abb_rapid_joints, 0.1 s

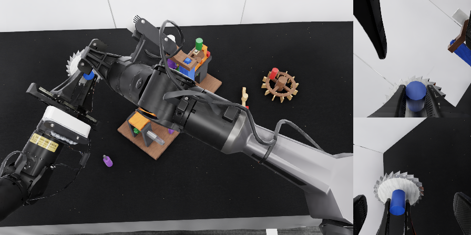R joints 58 106 -107 -28 46 94, 334 112 276, 66 48 -58, -12 -69 -72, 88. L joints -17 73 -23 13 -57 43, 337 167 250, 88 -45 17, -16 -62 -77, 20. Camera 2 -3 704, 47 0 -88, -4 -100 -2
T_ROB_R: MoveAbsJ [58.0,106.4,-107.2,-28.1,46.2,94.2], vmax, fine, tool0;
T_ROB_R: g_MoveTo 88.1;
T_ROB_L: MoveAbsJ [-17.2,72.8,-23.1,12.6,-57.4,43.4], vmax, fine, tool0;
T_ROB_L: g_MoveTo 20.1;

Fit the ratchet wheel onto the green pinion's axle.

T_ROB_R: MoveAbsJ [59.2,109.5,-110.2,-29.6,45.5,98.3], vmax, fine, tool0;
T_ROB_R: g_MoveTo 88.8;
T_ROB_L: MoveAbsJ [-17.5,72.1,-22.6,12.5,-57.7,43.4], vmax, fine, tool0;
T_ROB_L: g_MoveTo 0.0;
